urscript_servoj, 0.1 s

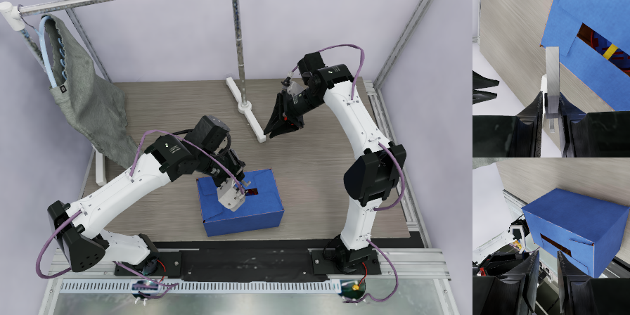R joints 17 111 115 -78 -42 27, 323 -75 253, 1 70 -71, -6 -71 -70, 20. L joints -49 76 77 -54 23 96, 206 15 247, 7 -68 -73, -42 64 -64, 14. Camera -175 17 950, 51 1 -86, -1 -100 -2
servoj([0.2987, 1.9315, 2.0106, -1.3656, -0.7341, 0.4647]) # right
rq_move(196) # right
servoj([-0.8514, 1.3307, 1.3513, -0.9369, 0.3987, 1.6807]) # left
rq_move(215) # left

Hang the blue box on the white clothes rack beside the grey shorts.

servoj([0.2192, 1.9465, 2.0253, -1.3669, -0.7600, 0.5436]) # right
servoj([-0.8614, 1.3069, 1.2849, -0.8329, 0.4625, 1.5446]) # left
rq_move(255) # left
